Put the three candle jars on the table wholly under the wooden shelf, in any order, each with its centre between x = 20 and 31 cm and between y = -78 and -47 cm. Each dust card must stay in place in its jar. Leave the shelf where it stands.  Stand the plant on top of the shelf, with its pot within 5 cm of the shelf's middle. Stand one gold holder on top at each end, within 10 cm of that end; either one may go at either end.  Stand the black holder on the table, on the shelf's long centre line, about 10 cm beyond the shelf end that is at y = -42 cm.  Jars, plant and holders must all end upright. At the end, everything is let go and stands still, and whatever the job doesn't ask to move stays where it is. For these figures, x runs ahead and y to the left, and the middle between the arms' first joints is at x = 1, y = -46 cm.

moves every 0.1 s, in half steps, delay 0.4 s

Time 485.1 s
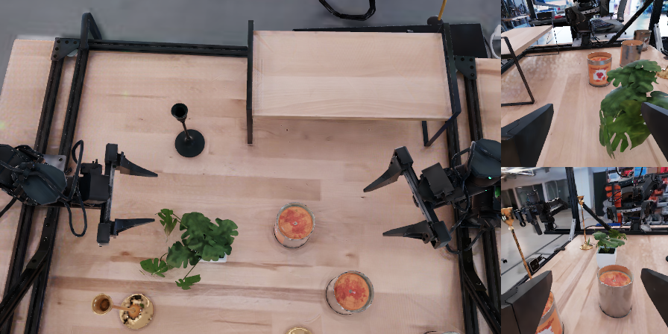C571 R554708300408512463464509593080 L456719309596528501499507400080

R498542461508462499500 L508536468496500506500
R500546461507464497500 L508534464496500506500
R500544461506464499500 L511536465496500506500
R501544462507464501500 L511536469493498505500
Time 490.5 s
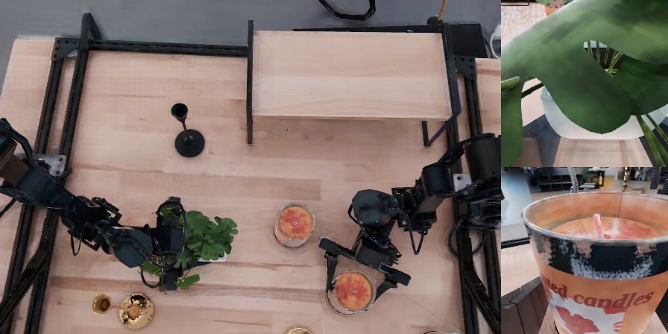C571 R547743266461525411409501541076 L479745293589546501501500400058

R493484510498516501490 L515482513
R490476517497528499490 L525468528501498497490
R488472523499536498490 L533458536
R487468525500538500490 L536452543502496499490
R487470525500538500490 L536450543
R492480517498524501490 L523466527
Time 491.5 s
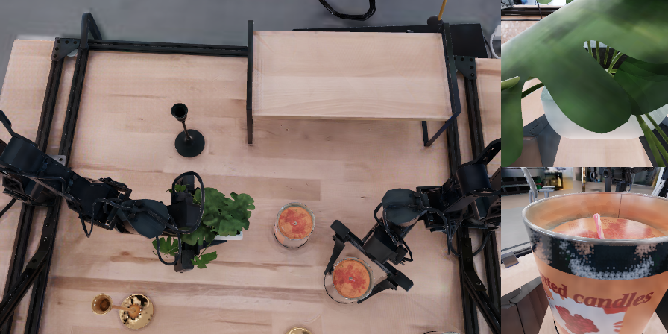C571 R543736272435525428426501568076 L488734302589545503503501400058

R493478523498530501490 L530460535500498500490
R494484520497524499490 L525464528
R496486521499526498490 L525464528
R498482525500532500490 L532458538502498499490
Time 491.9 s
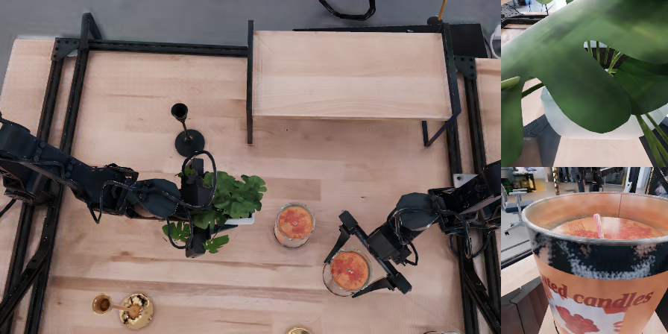C571 R542732276423524441439501580076 L493728308589545505505500400058

R496488521500526500490 L527466532
R498488525498526501490 L525468528500498500490
R499484527498530501490 L533462536500498500490
R499490522497526499490 L527468532
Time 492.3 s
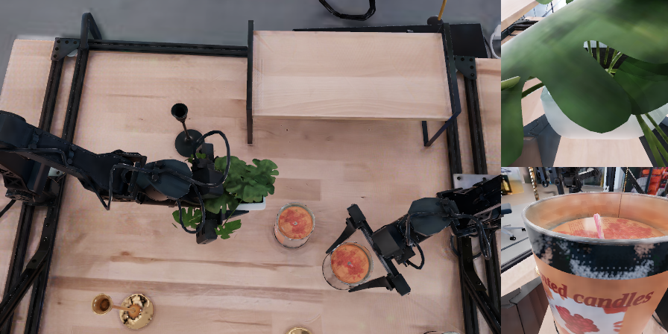C571 R541728280412525460458500591076 L500720316589545506506500400058

R502494525497526499490 L527470532499498498490
R506492533498532501490 L534464538
R503494527500526500490 L525470533
R507498530500526500490 L524476529502498499490
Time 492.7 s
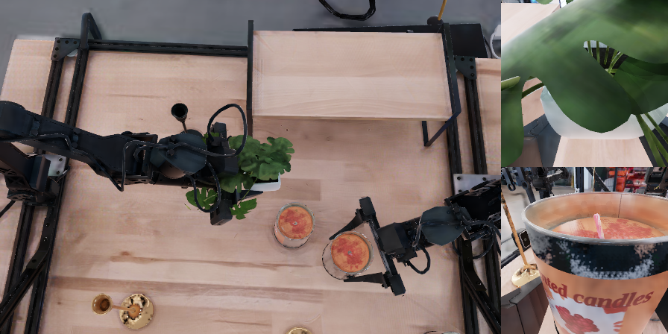C571 R540727285407525474473500596076 L505715321589545507508500400058

R509498535497532499490 L531474537
R514500546497542499490 L537470545
R515502548497542499490 L536472541
R518506551500540500490 L533482540500502500490
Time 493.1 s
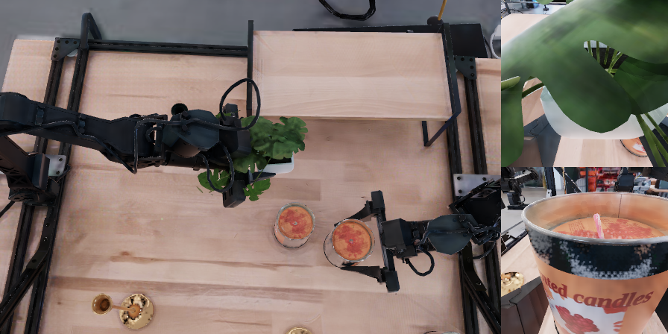C571 R541725290403525491491500600076 L510709327589545508509500400058

R521508554500540500490 L534484542
R525512557500540500490 L534486542502504499490
R526514559498540501490 L536488541
R526516560498540501490 L534490542502504499490
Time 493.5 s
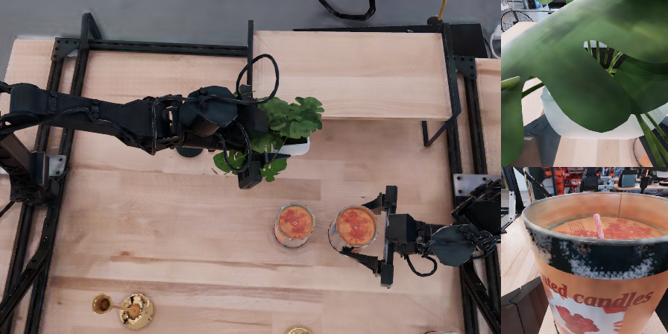C571 R544726298405525516517500599076 L517705335589545508510500400058

R529520561500542500490 L534490544
R530522563500542500490 L534494542500504500490
R531522565500540500490 L534494544500506500490
R533526564499540498490 L534496542
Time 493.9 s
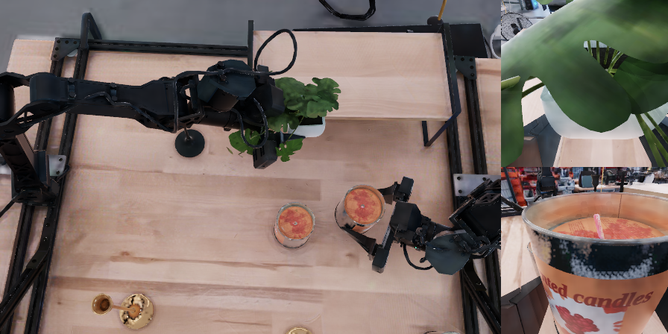C571 R549728310412524542543500590076 L524703344589545507507501400058

R533526564500540500490 L533496545501504497490
R520514541499524503490 L519496524
R521514539500524500490 L519496524
R529522551500532500490 L525498533500504500490
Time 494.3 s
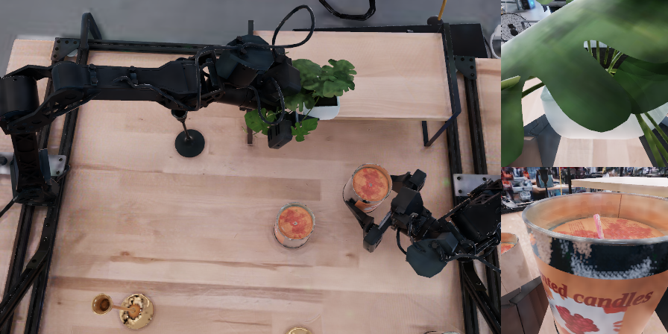C571 R555732322428525564567500575076 L531703353589545504505500400058

R525516542500526500490 L520498526
R525514542500524500490 L519498529
R531520550502530499490 L527500532502504499490
R525516542501524502490 L520498526
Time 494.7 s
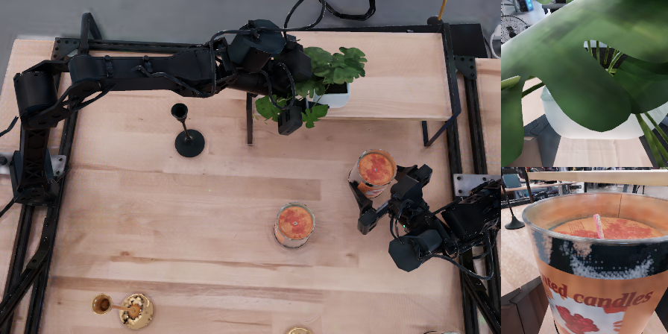C571 R560736332443525578581500559076 L536703359589545502503500400058

R522514541501524502490 L519500529
R530520553502532499490 L525498533500502500490
R525516542502526499490 L520498526
R516510546500524500490 L520504526500504500490
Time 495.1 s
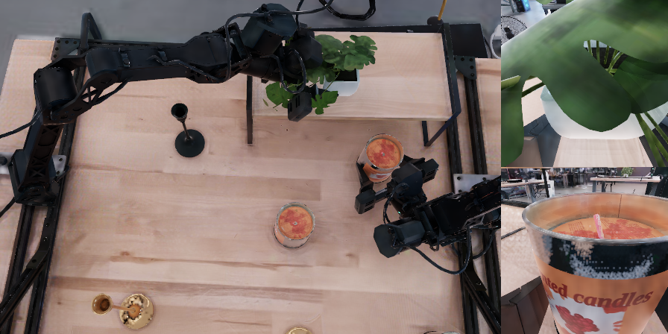C571 R566740342460525588591501541076 L541704366589545501500501400058

R514512557500530500490 L524504531
R511508545500524500490 L519502524
R505506537501520502490 L510514518
R506506539501520497490 L510518507501502497490
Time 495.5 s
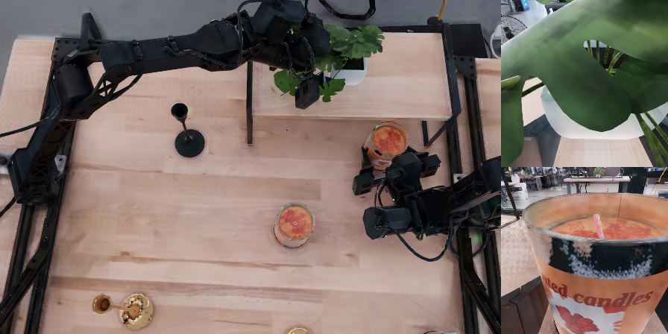C571 R570743350475525594597501526076 L544704371589545499499500400058

R506506543500522500490 L508522508
R504504533500518500490 L506518508
R504502518500510500490 L503506503
R501504513502506499490 L501506502
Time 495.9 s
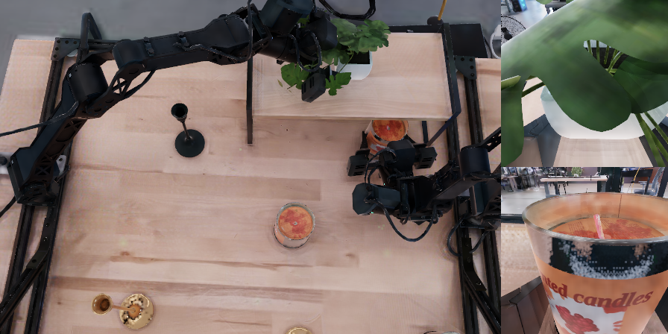C571 R572745360493525597600501507076 L548708375589545498498500400058

R505506515 L501508502
R503506516500506500490 L501510502
R503504512 L502508499
R502504510500504500490 L500506500
